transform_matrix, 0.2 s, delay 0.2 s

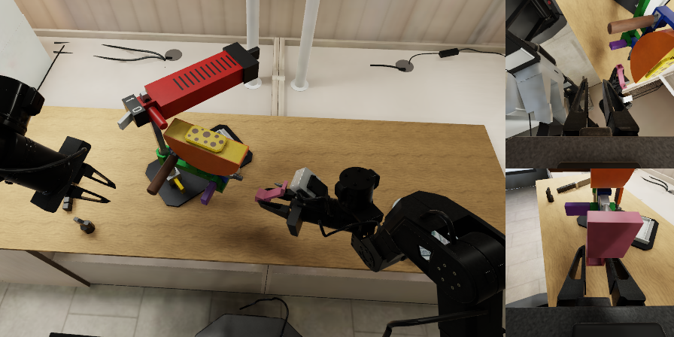R 354 -11 159, 30 93 -24, 95 -31 -2, 22. L 271 243 307, 13 -44 -89, 90 -31 29, 16. Camera 40 -6 774, 53 4 -85, 7 -100 0
right matrix: 0.094 0.950 0.298 0.354 0.217 -0.312 0.925 -0.011 0.972 -0.023 -0.235 0.159; gripper: 0.022
left matrix: 0.406 0.904 0.133 0.271 0.842 -0.314 -0.439 0.243 -0.355 0.291 -0.888 0.307; gripper: 0.016

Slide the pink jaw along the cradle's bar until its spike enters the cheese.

right matrix: 0.070 0.948 0.312 0.373 0.200 -0.320 0.926 -0.002 0.977 -0.003 -0.212 0.165; gripper: 0.011
left matrix: 0.407 0.904 0.134 0.271 0.842 -0.314 -0.439 0.243 -0.355 0.291 -0.889 0.307; gripper: 0.017
